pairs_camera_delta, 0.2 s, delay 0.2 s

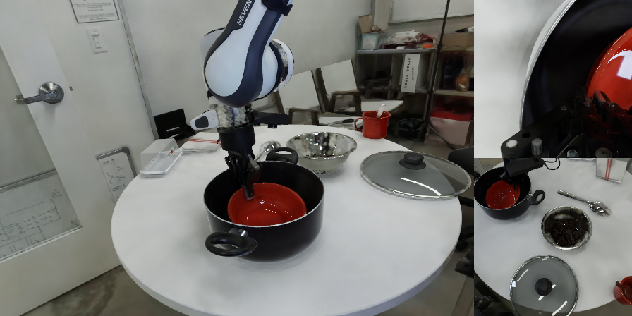R 25 82 617, 19 93 31, 50 18 -85, 5. Camera 400, -12 -90 -42

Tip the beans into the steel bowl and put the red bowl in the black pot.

position x=+2 y=-2 z=-2 rotation rx=-0.1 ry=+0.2 rz=-0.1 grip=-5
